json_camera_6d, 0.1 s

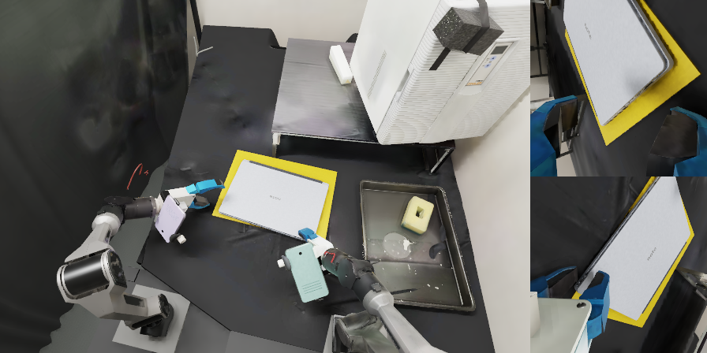R 121 195 977, -32 -8 94, -33 -92 -19, 32. L -164 53 1027, 74 -4 67, -49 65 58, 74. Camera 969, 1 -53 -85
{"right": {"position": [0.121, 0.195, 0.977], "rotation": [-0.885, 0.376, -0.275, -0.334, -0.924, -0.189], "gripper": 0.032}, "left": {"position": [-0.164, 0.053, 1.027], "rotation": [0.457, 0.758, -0.465, -0.488, 0.651, 0.581], "gripper": 0.074}}

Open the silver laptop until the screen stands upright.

{"right": {"position": [0.142, 0.201, 0.959], "rotation": [-0.885, 0.389, -0.258, -0.350, -0.918, -0.185], "gripper": 0.033}, "left": {"position": [-0.163, 0.053, 1.027], "rotation": [0.457, 0.758, -0.465, -0.488, 0.651, 0.582], "gripper": 0.075}}
